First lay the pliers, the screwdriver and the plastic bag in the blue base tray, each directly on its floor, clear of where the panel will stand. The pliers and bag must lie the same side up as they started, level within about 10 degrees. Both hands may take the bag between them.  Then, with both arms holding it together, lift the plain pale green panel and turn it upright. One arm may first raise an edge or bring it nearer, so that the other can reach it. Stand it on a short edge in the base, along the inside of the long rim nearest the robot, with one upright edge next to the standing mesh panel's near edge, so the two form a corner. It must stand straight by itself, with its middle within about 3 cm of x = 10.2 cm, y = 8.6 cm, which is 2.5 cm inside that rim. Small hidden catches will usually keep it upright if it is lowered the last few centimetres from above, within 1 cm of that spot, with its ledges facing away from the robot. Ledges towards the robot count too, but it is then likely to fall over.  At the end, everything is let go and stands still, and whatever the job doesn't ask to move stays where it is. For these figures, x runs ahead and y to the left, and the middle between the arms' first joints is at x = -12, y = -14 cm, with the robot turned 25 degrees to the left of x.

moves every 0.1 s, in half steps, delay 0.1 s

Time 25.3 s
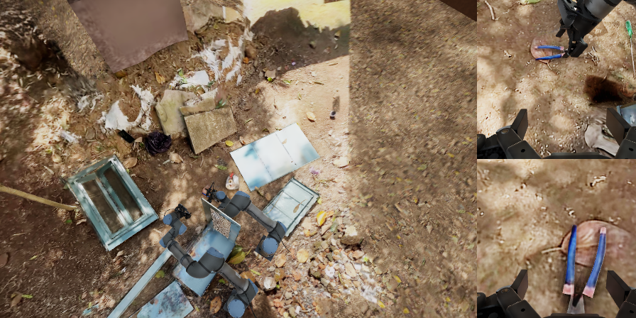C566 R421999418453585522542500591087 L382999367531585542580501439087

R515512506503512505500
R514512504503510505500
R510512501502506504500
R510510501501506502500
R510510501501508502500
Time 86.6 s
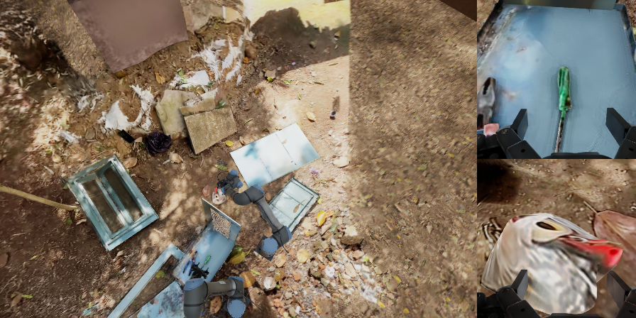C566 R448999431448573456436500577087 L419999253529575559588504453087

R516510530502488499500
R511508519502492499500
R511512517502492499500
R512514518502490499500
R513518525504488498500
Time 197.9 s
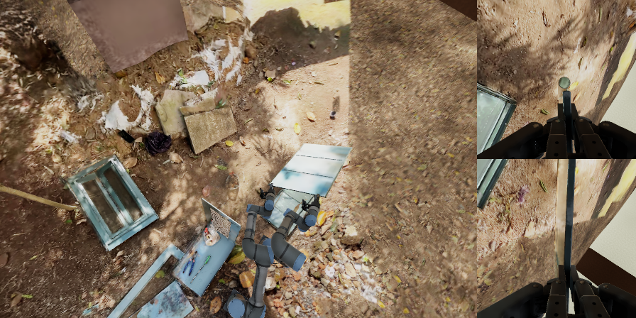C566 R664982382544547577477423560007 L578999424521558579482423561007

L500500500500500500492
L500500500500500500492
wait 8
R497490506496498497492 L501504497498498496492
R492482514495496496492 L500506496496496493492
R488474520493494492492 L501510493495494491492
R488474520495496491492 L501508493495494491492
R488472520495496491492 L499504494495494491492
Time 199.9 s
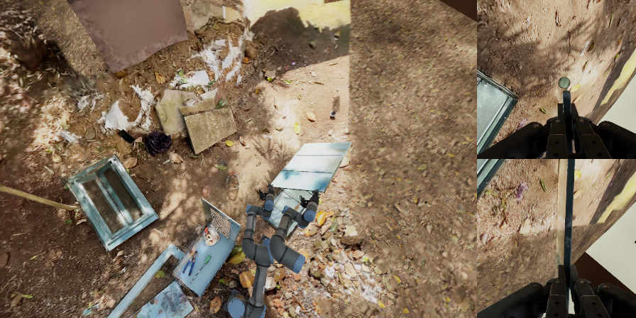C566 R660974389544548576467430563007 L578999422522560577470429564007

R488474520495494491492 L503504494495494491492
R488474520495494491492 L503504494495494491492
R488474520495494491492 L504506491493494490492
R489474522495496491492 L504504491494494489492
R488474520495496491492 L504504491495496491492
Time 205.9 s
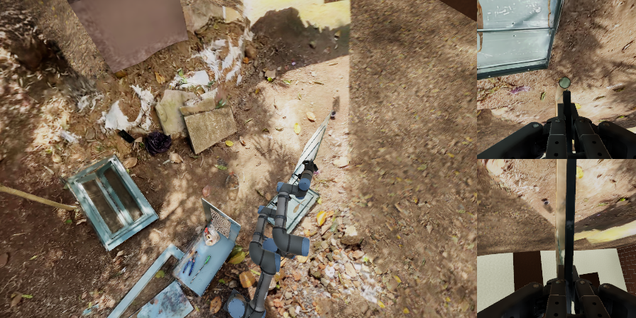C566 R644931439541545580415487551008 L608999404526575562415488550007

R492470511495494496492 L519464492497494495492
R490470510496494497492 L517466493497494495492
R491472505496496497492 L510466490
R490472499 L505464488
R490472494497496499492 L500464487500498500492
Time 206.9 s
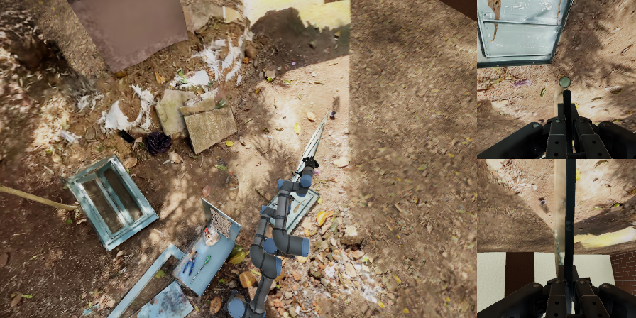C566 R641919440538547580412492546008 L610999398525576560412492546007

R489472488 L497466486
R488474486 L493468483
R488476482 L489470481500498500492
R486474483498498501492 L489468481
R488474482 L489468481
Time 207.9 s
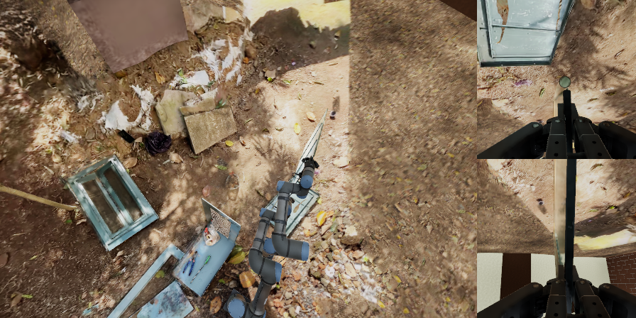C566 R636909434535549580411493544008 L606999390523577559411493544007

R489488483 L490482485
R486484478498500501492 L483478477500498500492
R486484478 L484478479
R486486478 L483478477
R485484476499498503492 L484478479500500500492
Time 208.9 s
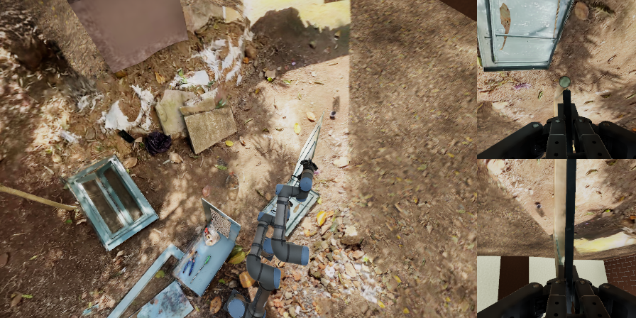C566 R631904427534551579410492543008 L600999381521579558410492543007

R488492482 L488486482
R489492483 L488488486
R490492485 L492488489500498500492
R491494487498500501492 L493490490
R491494487 L493490490
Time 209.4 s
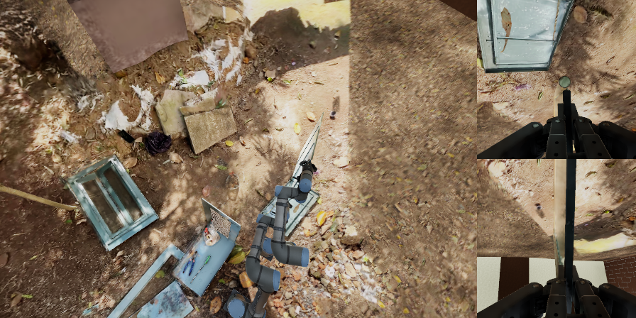C566 R629903424533552579410492543008 L597999377520579557410492543007

R493494488 L493490490
R493494488 L493490492
R494496489 L494492494
R495496491 L494494494
R495496491 L495492496
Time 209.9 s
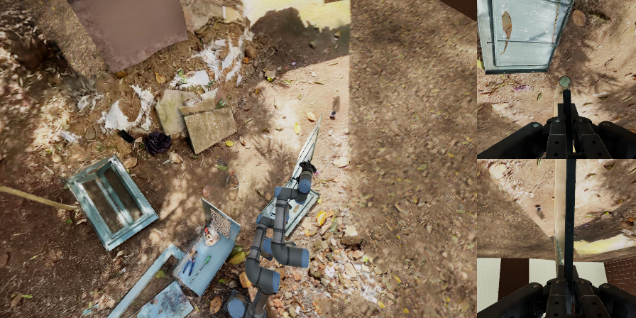C566 R628902423533552578410492543008 L596999375520579557410492543007

R495496491498498501492 L495494496
R495496491 L496494497
R496496493 L496494497
R496496493 L496494497500500500492
R496496493 L496494497
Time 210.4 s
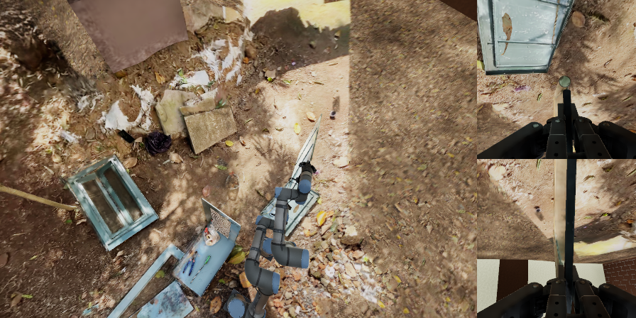C566 R627902422532553578410492543008 L595999373520579557410492543007

R496496493 L496494497
R498496492 L497494499
R498496492 L496496497
R496498493 L496496497
R496498493 L498496496
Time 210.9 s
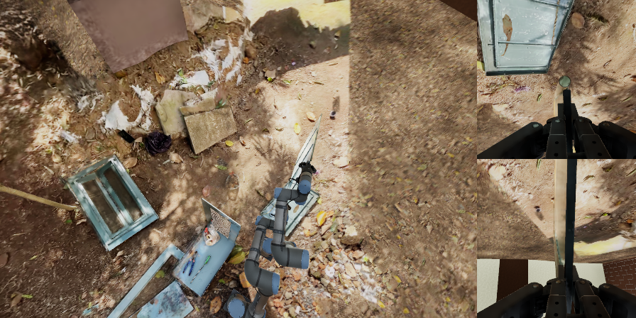C566 R626902421532553578410492543008 L594999372520580557410492543007

R496496493 L499496498
R496496493 L499494498
R496498493 L496496497
R497498495 L497496499
R498498496
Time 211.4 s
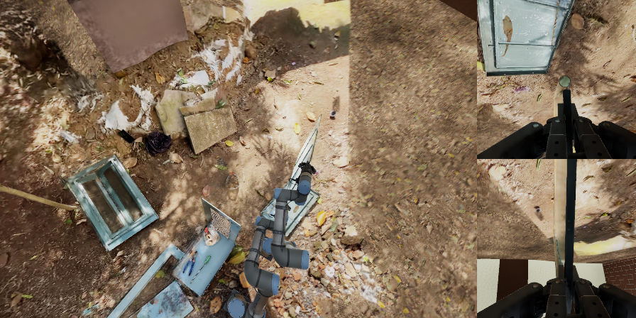C566 R626901420532553578410492543008 L593999371520580557410492543007

R498498496 L501496502
R500498496 L501496502
R500498496 L501496502
R500498496 L501496502
L501496502
L501496502
L501496502
L501496502
L501496502
L501498502
L501496502
R494496489499500503492 L494494494500500500492
R489494483 L487490484
R483492477 L481486478498500501492
R481490478498500501492 L480484477
R483492477 L482488476
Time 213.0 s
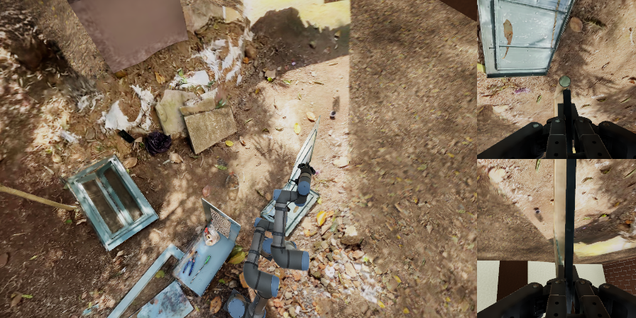C566 R623900417532554578410491543008 L590998368519581556410492543007

R483494477 L482488476498498501492
R483490477498498501492 L483486477
R483492477 L481488478
R489494483 L487490484
R488492482 L488490486
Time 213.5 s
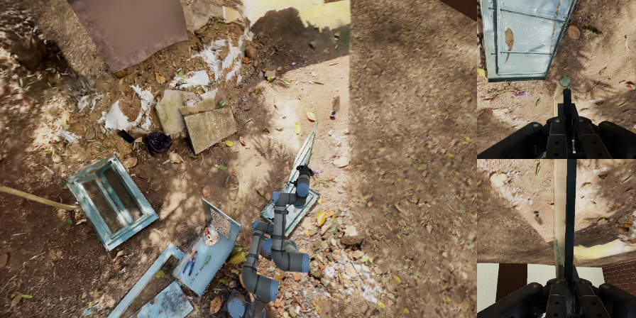C566 R620899413531556577410491542008 L586996362518581555410492542007

R488494482499500503492 L486490483501500502492
R483494477 L481490478
R483492477 L480488479499500503492
R481492478498500501492 L481488478
R483492477 L480488477
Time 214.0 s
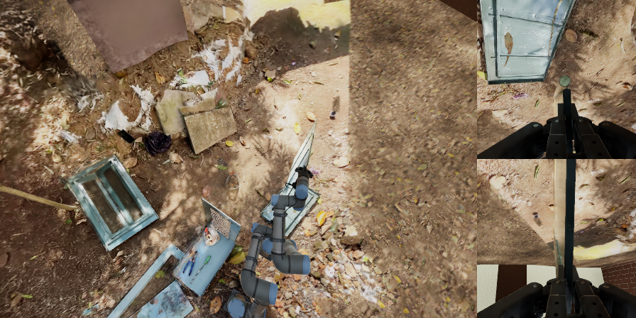C566 R617898410530556577410491542008 L582994357517582555410491542007

R483494477496500502492 L480488477498500501492
R483490477 L481486478
R489494483 L488492486
R487494484498498501492 L488492486
R489496483 L484492484500498500492
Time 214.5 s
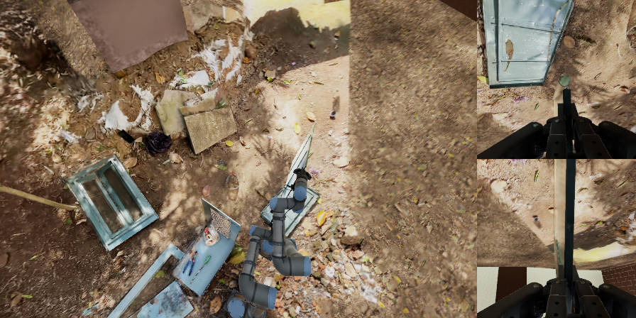C566 R614897406530558576410491542008 L579992353516583554410491542007

R482494480 L479488477
R483492477499500503492 L479488477498498501492
R483494477 L480490477
R483494477 L481490478
R481492478498498501492 L481488478498500501492
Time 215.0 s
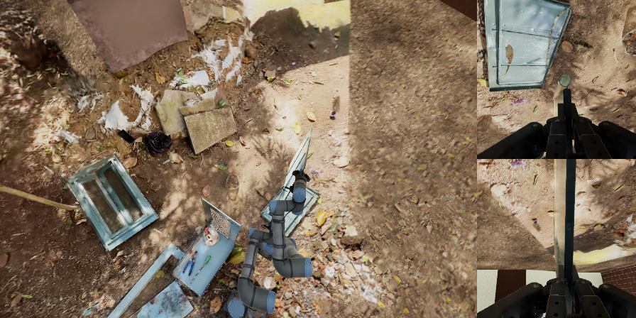C566 R610896402529559575410490542008 L575990348515584553410490542007

R484492479 L481488478
R490496485 L488492486
R487494484498500501492 L488490486
R487494484 L487490484498500501492
R482492480 L480488477
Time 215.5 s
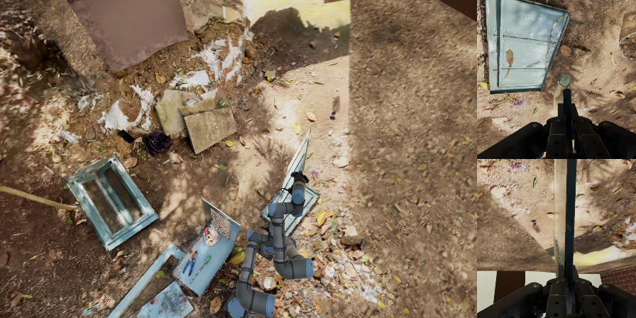C566 R607895399528560575410490542008 L571988343515584552410490542007

R482492480498500501492 L480486479
R481492478496498502492 L480486479498500501492
R482490480 L480486479
R482492480 L481488478
R482492480499500503492 L481488478500498500492
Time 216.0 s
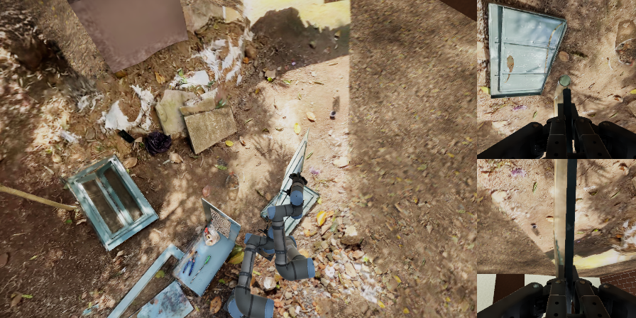C566 R603894396527562574409490541008 L566985338514586550410490542007

R490494485 L488492486
R488494486 L486490487498498501492
R485492485498500501492 L483490486
R483490482496498502492 L481486481498500501492
R483490482 L481484481
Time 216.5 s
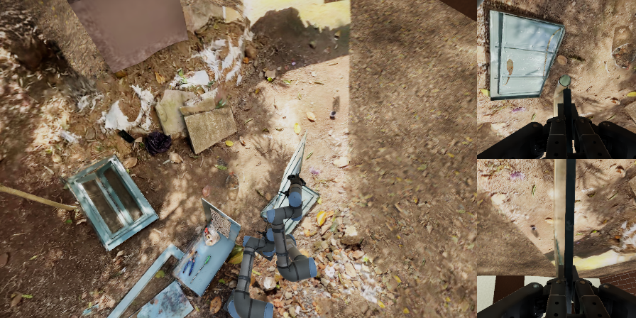C566 R600892393526563573410490541008 L563983334513586549409490541007

R483490482 L481486478496500502492
R482490483498500501492 L481486478
R483490482 L482486480
R482490484496500502492 L481484481498500501492
R489494488 L487492489
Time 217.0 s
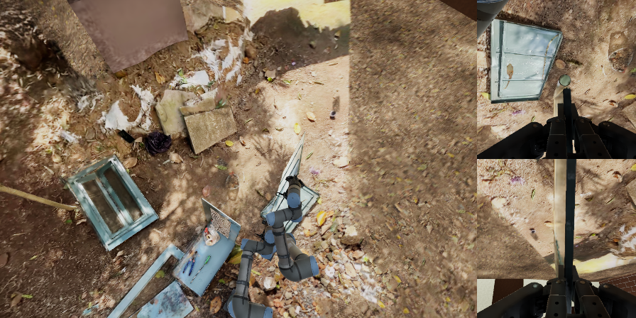C566 R596890389525565572409490541008 L558979328512587547409490541007

R490492490 L487488489
R487490489498498501492 L484488488498500501492
R482488484 L481482481
R482488484496498502492 L482482483498498501492
R482488487 L482484483498498501492
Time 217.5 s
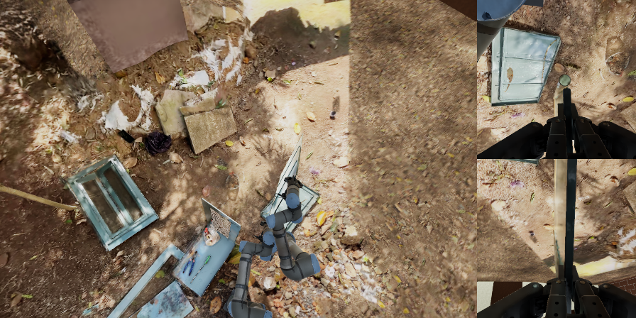C566 R593889387524566571409490541008 L555976325511588546409490541007

R483488486496500502492 L482482483
R483490489 L481484481496500502492
R483488486496500502492 L482484483
R488492491 L487490489
R491490491 L488486491498498501492
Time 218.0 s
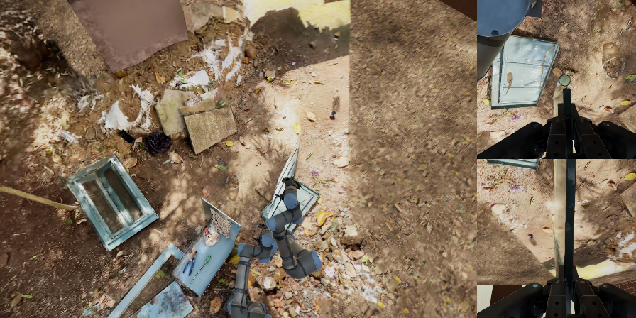C566 R589886385523568569409490541008 L550972320510589544409489541007

R489492492498500501492 L487488489
R485488490496500502492 L482480484496498500492
R485486490 L481480485
R484488491496498502492 L482480483496500500492
R484488491 L482480484
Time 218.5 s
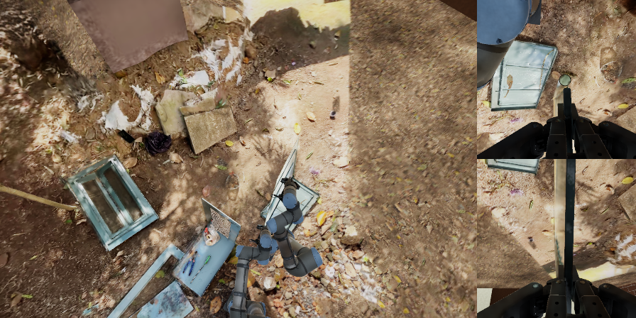C566 R586884383522570568409490541008 L547968317509590542409490540007

R484488491496498502492 L482480483496500502492
R484488491496500502492 L482482484496500502492
R492490493 L488486491
R490492494498500501492 L486488492496500502492
R490490494496500502492 L487484489
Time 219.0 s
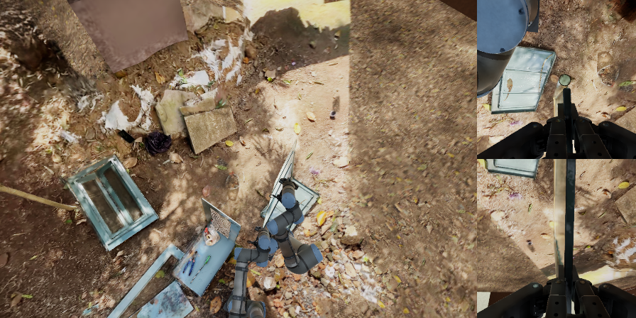C566 R582882382521572566409490540008 L543964313508591540409490540007

R485488492 L482478484496498502492
R487488493496500502492 L483478486496498502492
R485488492496500500492 L482480487
R487488493 L482478487496500500492
R485488492496498502492 L481480485
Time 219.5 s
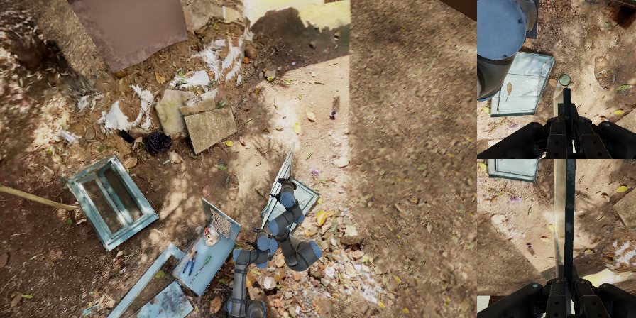C566 R579880380520574564409490540008 L539959309506592538409490540007

R487488493496498502492 L482478484496500500492
R490490494 L488486491
R491492496 L488488491496500502492
R490494494496500502492 L488486491496500502492
R489490492 L483480486495500503492
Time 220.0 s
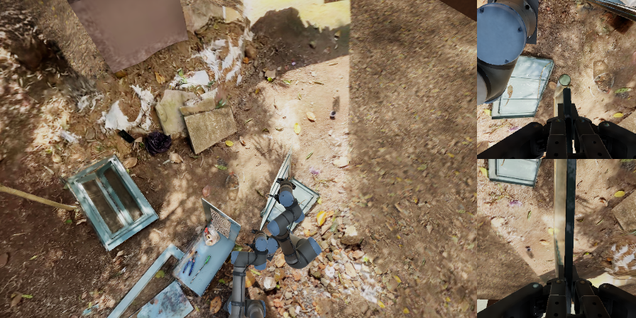C566 R576878379519576562409490540008 L536955306506593535409490540007

R487490493495500503492 L482478484495498503492
R487490493 L482480484
R487490493495500503492 L482478484496498502492
R487490493 L483480486494500501492
R487490493495500503492 L482478484494500501492
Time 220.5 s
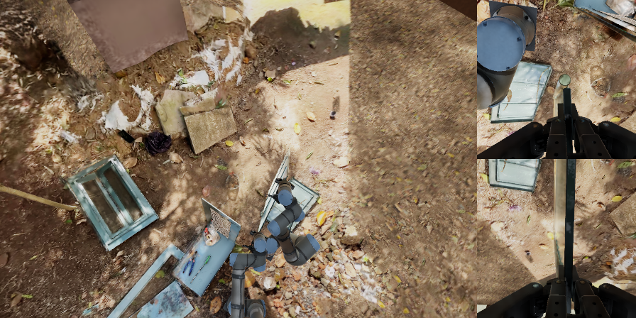C566 R573876378518578560409490540008 L532950302504595532409490540007

R493494495 L488488491
R494494494 L490488490498500501492
R493496492496500500492 L489486488496500502492
R489492492 L484480484495500503492
R489494492495500503492 L484480484495500503492
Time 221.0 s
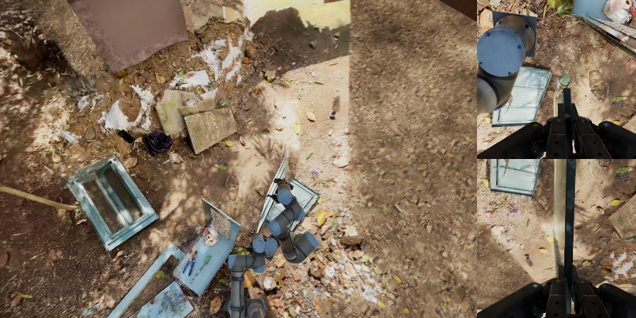C566 R571874377517580558409490540008 L529946299503595530409490540007

R489494492 L482482484495500503492
R490494490495500503492 L484480484495500503492
R489494492 L482480484494500501492
R489494492495500503492 L484480484494500501492
R493496495 L488488491
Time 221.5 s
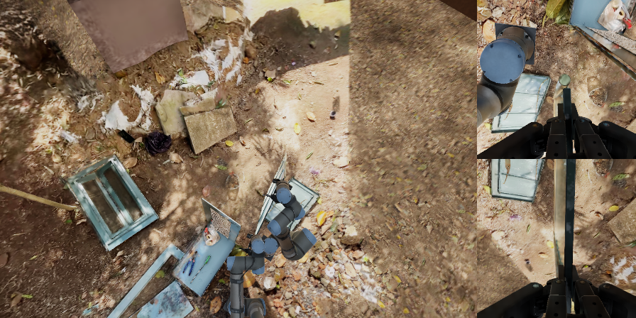C566 R568873375515582555409490540008 L525941294501597525409490541007

R493496492495500503492 L490488490
R494498489 L488488486496500502492
R492498489495500503492 L485480481495500503492
R492498489495500503492 L485480481493500504492
R492496489495500503492 L484482484495500503492
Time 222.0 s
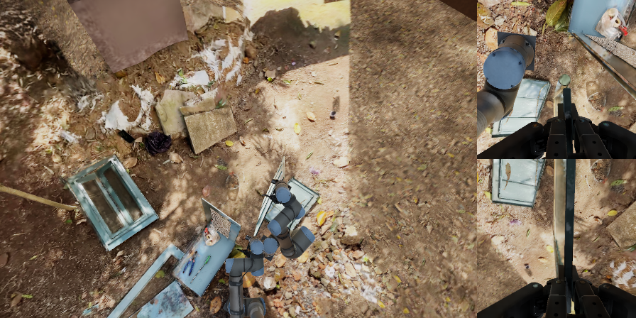C566 R567873374514584552409490541008 L523937291500597523409490541007

R490498490495500503492 L484484484495500503492
R490498490495500503492 L482482483495500503492
R490498490495500503492 L483480482495500503492
R495498491 L489488488
R493498492496500502492 L489490488496500502492
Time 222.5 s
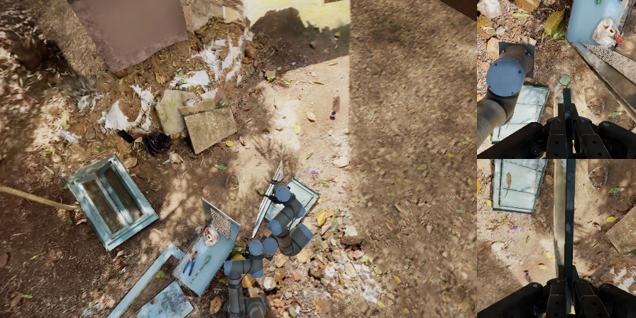C566 R564872372512587549409489541008 L519933286498598519409490541007

R493500490496500502492 L488488486494500501492
R491500487495500503492 L482482480492500502492
R491502487494500501492 L483484482493500504492
R492500486492500502492 L483484482495500503492
R491500487495500503492 L483484482495500503492
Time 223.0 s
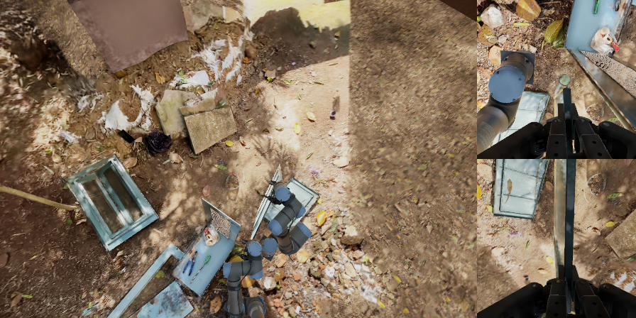C566 R562872369511588545410490541008 L516929282496599515410490542007

R491500487495500503492 L482482480494500501492
R491502487495502503492 L484482479495500503492
R495500491 L489490488
R494502489496500502492 L489492488495500503492
R494502489496500502492 L486488487
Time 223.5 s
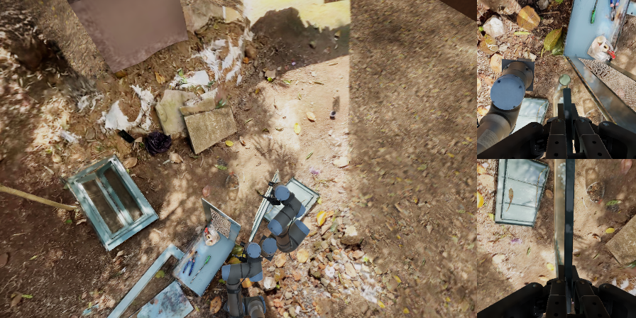C566 R560872367509590542410489542008 L513925278494599512410489542007

R491504484495500503492 L482484480493500504492
R491502484495502503492 L482484480495500503492
R490504485493500504492 L484484479493500504492
R490504485493500504492 L482484480492500502492
R491504484492500502492 L482484480492502502492
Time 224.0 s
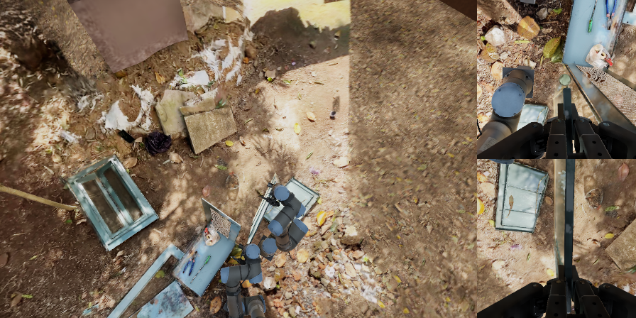C566 R558873364507592538410489543008 L509921273492599508410489543007

R491502484494500501492 L481486481494502501492
R494502489 L489492488
R493504488496500502492 L488492486496500502492
R492504486496502502492 L487490484495500503492
R492506481495502503492 L481484478493500504492
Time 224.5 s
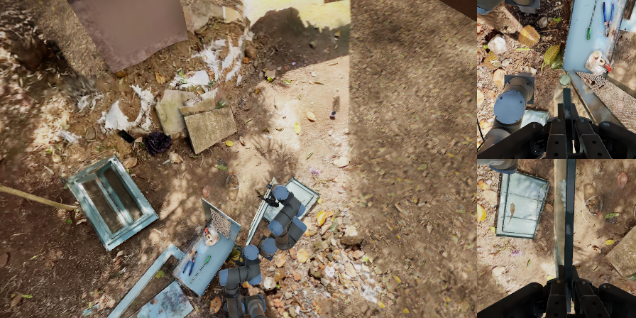C566 R556874360506594534411490544008 L506918268491599504411490544007

R490506482493502504492 L481484478493500504492
R490506482492500502492 L482486480492500502492
R489506481493500504492 L481486481492502502492
R490506482494500501492 L481486481492502502492
R489506481493502504492 L480486479493502504492
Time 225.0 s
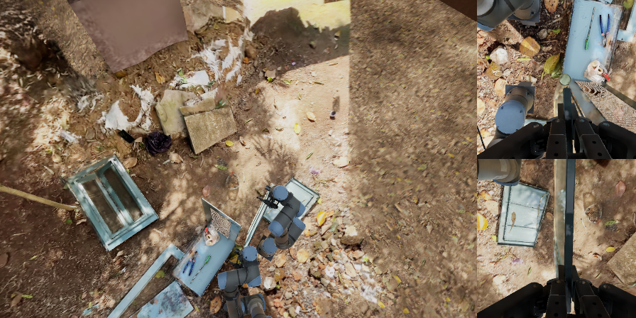C566 R554875357503596529411490545008 L502914263488599499411490545007

R495502487 L489492488
R493506488496502502492 L486494487
R492506486496500500492 L485492485496500500492
R489508479494500501492 L480488479494500501492
R490508478492502502492 L480486477492500502492
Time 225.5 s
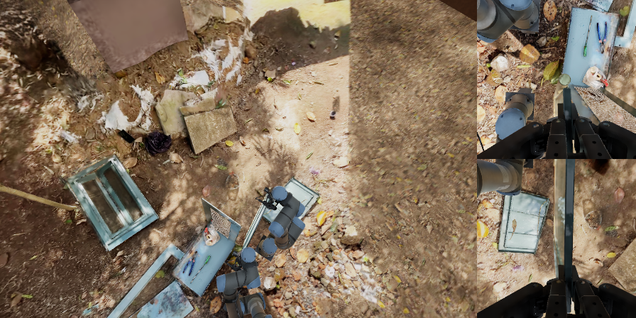C566 R551876353502597525412490546008 L499911258487599496412490546007

R489510479493502504492 L480488479493502504492
R490508478493502504492 L480488479492502502492
R489508479493500504492 L480488479492502502492
R489508479492502502492 L480488479492500502492
R492506486 L486494487
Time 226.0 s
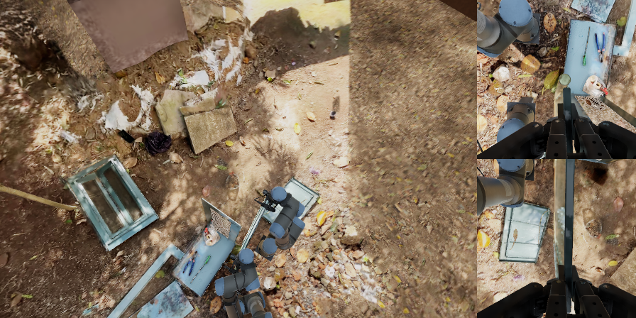C566 R548878349500598519412490547008 L494908253485598491412491547007

R494506485496502500492 L484494488495500503492
R492506481494500501492 L482494484494502501492
R488510477492500502492 L479490477494502501492
R489510476492502502492 L479490477494502501492
R488510477493502504492 L479488477494502501492
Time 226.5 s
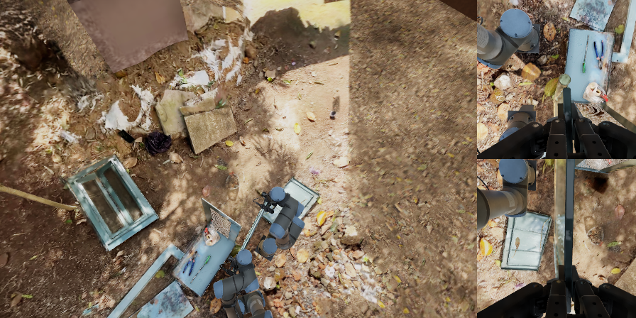C566 R546879345499599515413492548008 L491906249484598488413492548007

R488508474493502504492 L477488478492502502492
R488508477492500502492 L478490480492502502492
R488508477494502501492 L477490478493500504492
R493508483 L486494487
R491508484496502502492 L485494485496500500492
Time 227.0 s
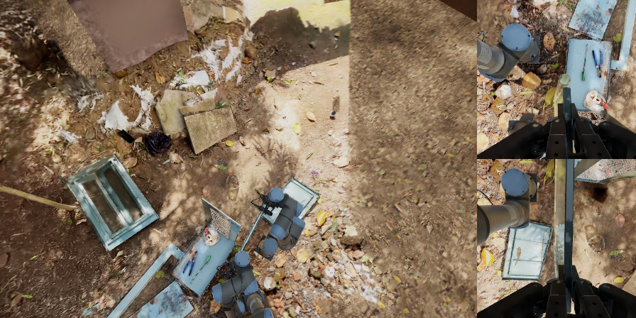C566 R543881340497599510414493550008 L486903243482597483413492549007

R489506481495500503492 L482492484494502501492
R486510474492502502492 L477490478494502501492
R487510473492502502492 L477490478492502502492
R488510474492502502492 L477492478494502501492
R486508474490500503492 L477490478494502501492
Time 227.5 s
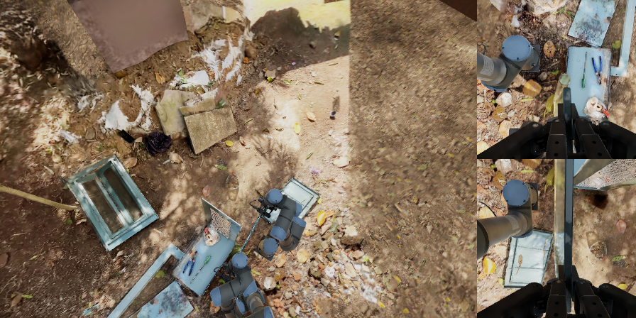C566 R540883335495600505414493551008 L482901239481596479414494551007

R486508474492502502492 L477492478494502501492
R487510475492502502492 L479490477492502502492
R493506483 L485494485
R490506482495500503492 L483494486
R489504481495502503492 L482494484496500500492
